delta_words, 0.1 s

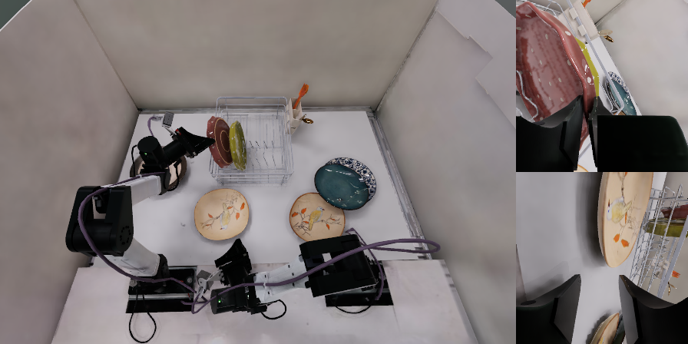R -63 809 199, -38 47 80, -12 -88 46, 42. L -161 637 510, 71 -1 71, 45 -76 -46, 11. Camera 852, 0 86 52, 100 0 0

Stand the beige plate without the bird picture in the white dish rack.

R left 13 up 1 away 8 tipnear 1 ccw 6 tipleft 2 open 1 L close 11
